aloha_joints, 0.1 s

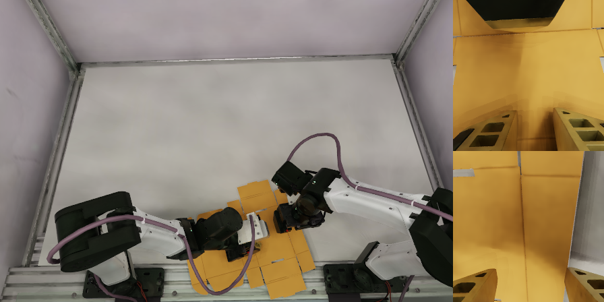R joints 47 79 40 -46 -8 33, 132 -132 33, -5 15 -99, 21 -96 -16, 50. L joints -70 93 24 26 5 5, 104 -34 14, 16 -72 -68, -98 -22 0, 25. Camera -141 21 943, 49 2 -87, -1 -100 -3
[-1.225, 1.614, 0.423, 0.448, 0.084, 0.081, 0.26, 0.813, 1.381, 0.700, -0.811, -0.142, 0.581, 0.54]

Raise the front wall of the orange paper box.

[-1.231, 1.643, 0.441, 0.432, 0.078, 0.076, 0.26, 0.609, 1.287, 0.588, -0.749, -0.318, 0.369, 0.49]
